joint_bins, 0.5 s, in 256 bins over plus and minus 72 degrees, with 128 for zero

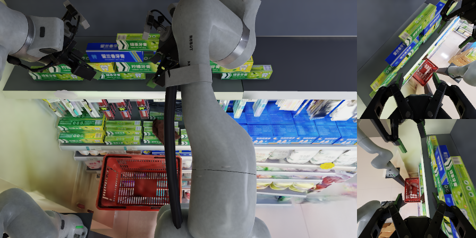R joints 0 -28 -5 -102 40 76 -82, 365 -139 656, 2 66 -75, 100 -3 0, 87. L joints -39 -34 4 -105 -1 103 15, 368 29 684, 41 -36 -84, -74 -67 -7, 87. Camera -105 -222 1175, 51 0 -86, 0 -100 0

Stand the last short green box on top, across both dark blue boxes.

128 128 128 128 129 128 128 255 128 128 128 128 128 128 128 254
